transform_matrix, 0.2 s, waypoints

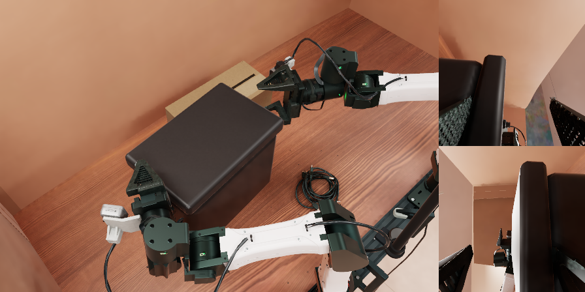R 379 168 400, 46 89 -3, -4 -1 -100, 91. L 375 487 404, 90 -43 1, 3 9 100, 91. Camera -32 650 1090, 44 -38 -81, -65 -76 0
right matrix: 0.889 -0.038 0.457 0.379 -0.458 -0.013 0.889 0.168 -0.028 -0.999 -0.029 0.400; gripper: 0.091
left matrix: 0.427 0.029 0.904 0.375 0.900 0.086 -0.428 0.487 -0.090 0.996 0.011 0.404; gripper: 0.091

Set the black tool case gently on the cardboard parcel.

right matrix: 0.909 0.021 0.417 0.382 -0.418 0.047 0.907 0.171 0.000 -0.999 0.052 0.438
left matrix: 0.494 0.001 0.869 0.386 0.869 0.038 -0.494 0.453 -0.034 0.999 0.018 0.442
